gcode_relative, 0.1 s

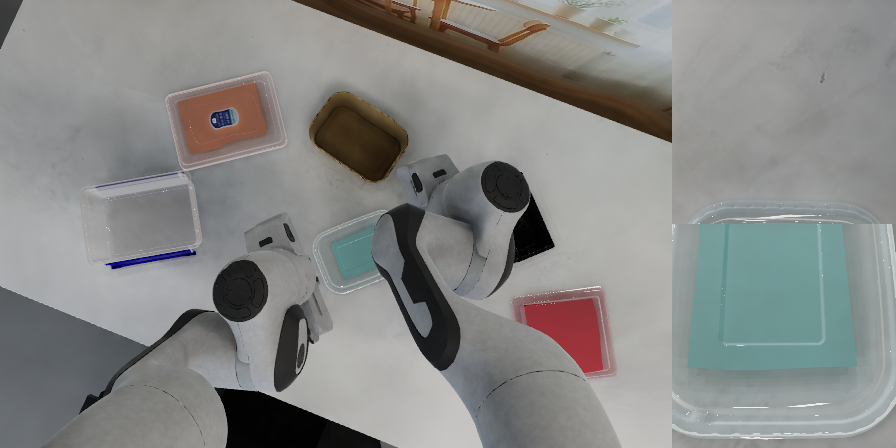R 568 -109 46, -18 19 -97, 70 71 1, 22. L 419 32 79, 17 -18 -97, 70 72 -1, 24. Camera 438 -14 973, 8 4 -100, 40 -92 0

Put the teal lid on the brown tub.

T1 G91 G1 X0.0 Y0.0 Z0.0 A0.0 B0.0 C0.0 S23.0
T2 G91 G1 X0.0 Y0.0 Z0.0 A0.0 B0.0 C0.0 S24.3
